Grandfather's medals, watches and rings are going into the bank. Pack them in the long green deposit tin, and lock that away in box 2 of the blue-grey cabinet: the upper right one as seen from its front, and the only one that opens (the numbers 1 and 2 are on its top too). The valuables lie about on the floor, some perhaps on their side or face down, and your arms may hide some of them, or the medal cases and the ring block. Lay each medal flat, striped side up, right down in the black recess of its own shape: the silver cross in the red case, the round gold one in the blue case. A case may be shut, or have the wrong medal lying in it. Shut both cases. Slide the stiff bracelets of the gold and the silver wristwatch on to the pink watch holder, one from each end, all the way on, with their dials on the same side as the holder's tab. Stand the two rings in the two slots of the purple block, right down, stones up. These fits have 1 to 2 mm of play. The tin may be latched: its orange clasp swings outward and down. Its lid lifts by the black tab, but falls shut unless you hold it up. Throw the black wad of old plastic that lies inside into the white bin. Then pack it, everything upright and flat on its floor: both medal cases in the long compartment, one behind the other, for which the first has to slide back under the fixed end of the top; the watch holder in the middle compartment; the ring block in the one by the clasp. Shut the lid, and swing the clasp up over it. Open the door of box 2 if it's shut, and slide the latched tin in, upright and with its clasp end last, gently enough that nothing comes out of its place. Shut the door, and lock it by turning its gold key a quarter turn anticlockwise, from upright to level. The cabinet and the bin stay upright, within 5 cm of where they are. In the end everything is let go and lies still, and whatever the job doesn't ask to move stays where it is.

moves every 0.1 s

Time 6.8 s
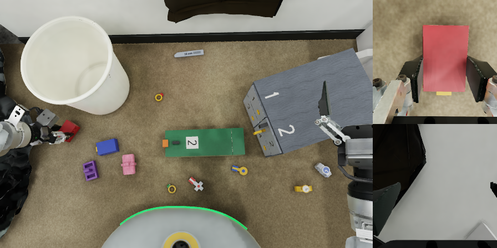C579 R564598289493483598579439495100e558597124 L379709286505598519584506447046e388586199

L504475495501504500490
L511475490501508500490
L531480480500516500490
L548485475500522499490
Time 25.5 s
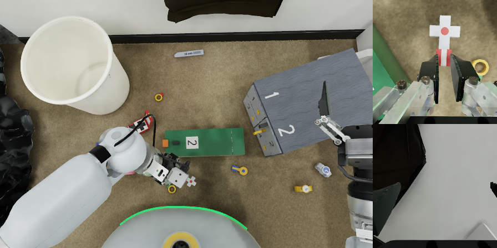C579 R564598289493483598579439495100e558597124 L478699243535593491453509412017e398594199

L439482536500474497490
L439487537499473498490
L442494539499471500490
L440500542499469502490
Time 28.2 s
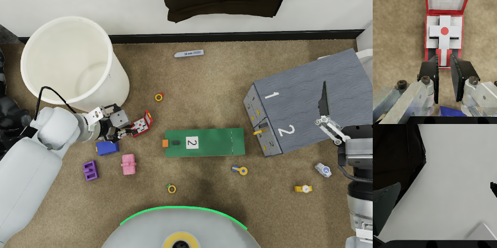C579 R564598289493483598579439495100e558597124 L439706284523596519547506412017e397595196

L500505499
L500505499
L499505499
L499505500
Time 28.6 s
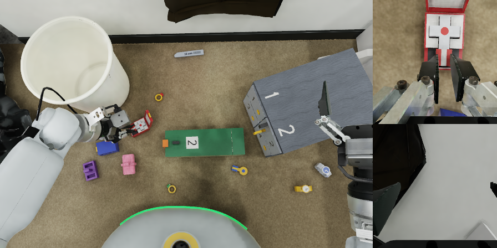C579 R564598289493483598579439495100e558597124 L439708284523596518548506412017e398595197

L499505499
L499503499
hold
L500500500
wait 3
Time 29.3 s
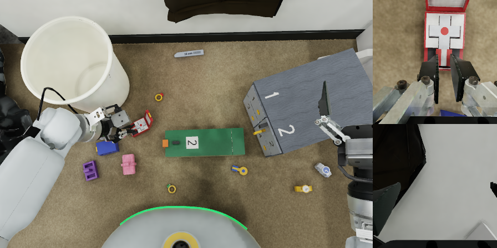C579 R564598289493483598579439495100e558597124 L440708284523596518547506412017e399595197

L500500500500500500516
L500500500500500500516
L500500500500500500512
hold
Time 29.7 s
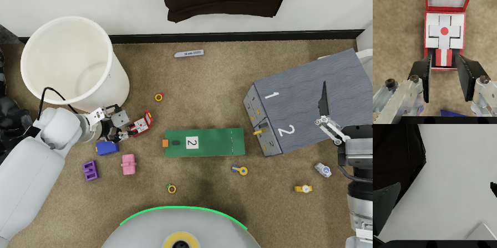C579 R564598289493483598579439495100e558597124 L440708284523596518547506412031e399595197

hold
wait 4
L499492499
L497483498
L496481498
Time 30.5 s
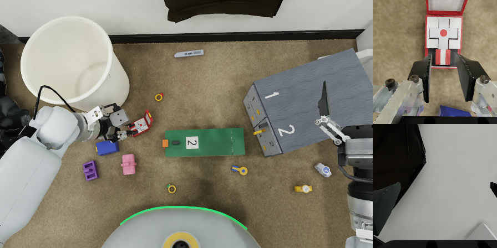C579 R564598289493483598579439495100e558597124 L439704284523596519547506412031e397594196

L496483498
L499491498
L499497498
L499500497
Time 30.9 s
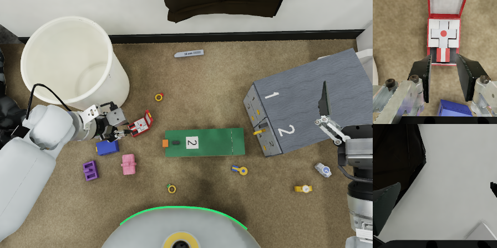C579 R564598289493483598579439495100e558597124 L439701284523596519547506412031e395593195

L498500498
L498500498
L498500498
L499500498
hold
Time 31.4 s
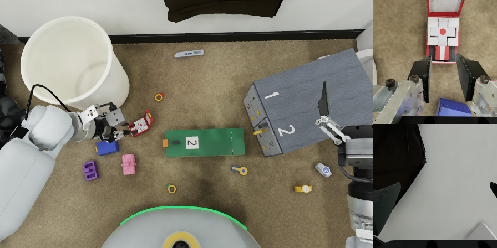C579 R564598289493483598579439495100e558597124 L438701283523596519547506412031e394593195

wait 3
L501500503502505501500
L503500506503510503500
L506499511505518507500
L509498516508524509500
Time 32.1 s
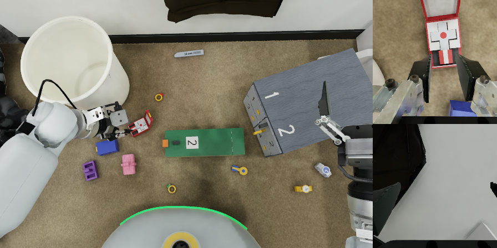C579 R564598289493483598579439495100e558597124 L439701284521596519534512407031e394592197

L511497518509528510500
L511498518509530510500
L512498520509531510500
L512498520510531510500
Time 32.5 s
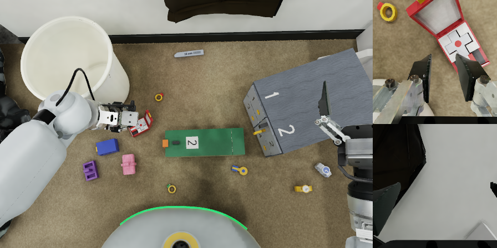C579 R564598289493483598579439495100e558597124 L442702291517595525483528405031e395589207

L513497519509531509500
L512498517508531509500
L512498517509532508500
L512498516508532508500
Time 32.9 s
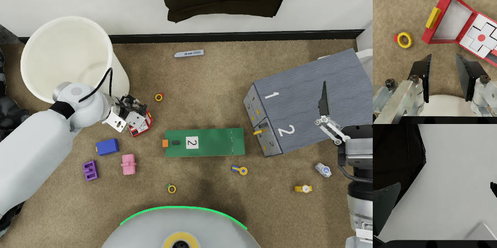C579 R564598289493483598579439495100e558597124 L445702296518594530445535424031e397586213

L511499513507532508500
L513498513508532507500
L513498510507532507500
L513499507506533507500
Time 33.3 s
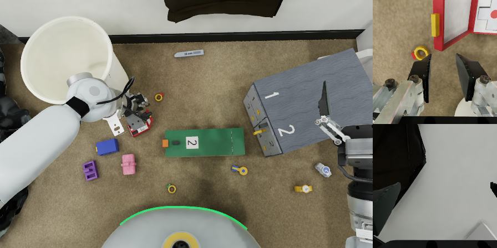C579 R564598289493483598579439495100e558597124 L448702301524592530411533469031e398582221

L513498505506533506500
L512498503505532506500
L511498501504532506500
L511498501504533507500e504477527
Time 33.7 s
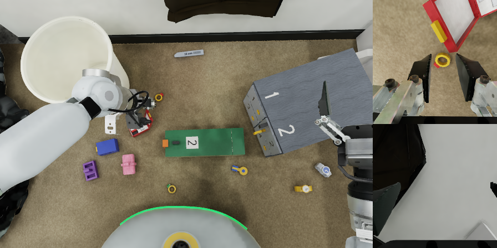C579 R564598289493483598579439495100e558597124 L452701302530592524405527516031e400577228

L510498499503533507500e506474530
L507497498502534508500
L504498496501533510500
L505498495500533510500
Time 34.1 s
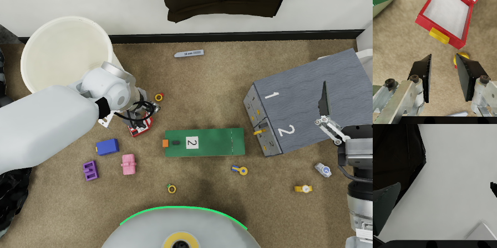C579 R564598289493483598579439495100e558597124 L455701302529595512422516560031e405568238

L505498492497531511500e525476531
L501498493497528512500e529475531
L497498496498524512500
L495500495497519512500
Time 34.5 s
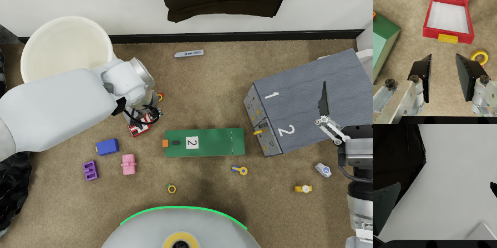C579 R564598289493483598579439495100e558597124 L456700299516599499447509584031e414561247

L497500496498513509500
L499499499499509506500
L491495497499504503500e504486508
L486492496e494482506
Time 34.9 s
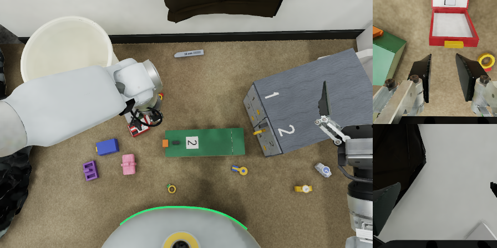C579 R564598289493483598579439495100e558597124 L455699297510599496455508589031e418558250

L473487492
L466485486
L465493483
L467502482e482486496
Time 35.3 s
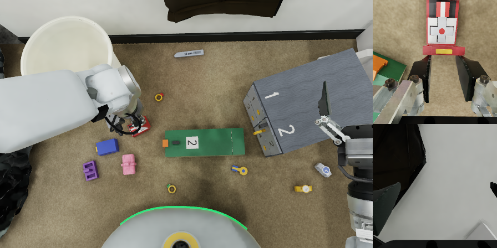C579 R564598289493483598579439495100e558597124 L442696292510599496455507589031e408552249

L470514483e493495498
L471521486
L479520491
L486518493
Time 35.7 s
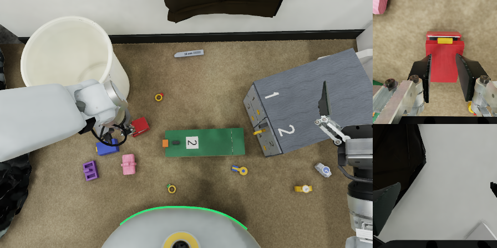C579 R564598289493483598579439495100e558597124 L433703287509600496456507589031e406552248

L493509498
L497503499
hold
hold
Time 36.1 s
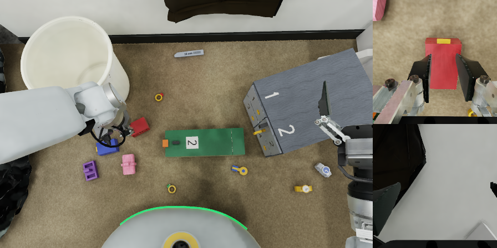C579 R564598289493483598579439495100e558597124 L432705287509600496455507589031e406553247

L500491501500501500469
L500482501500501500469
L487478494504503494480
L475480485508505488500
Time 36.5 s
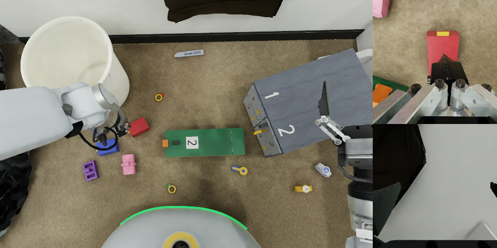C579 R564598289493483598579439495100e558597124 L431699286516599500460506591000e398548245

L453488470506505485500
L448494467505506483500
L442498470505506484500
L440502471504506486500
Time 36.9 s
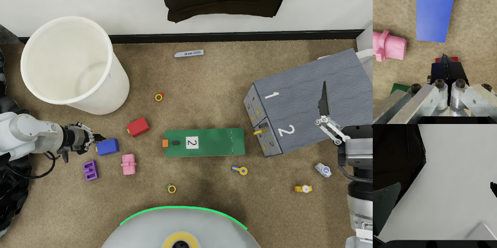C579 R564598289493483598579439495100e558597124 L411696276542591505471508595000e380544231

L447505476504506489500
L454508481505505491500
L470510486503504493500
L479511491502503496500
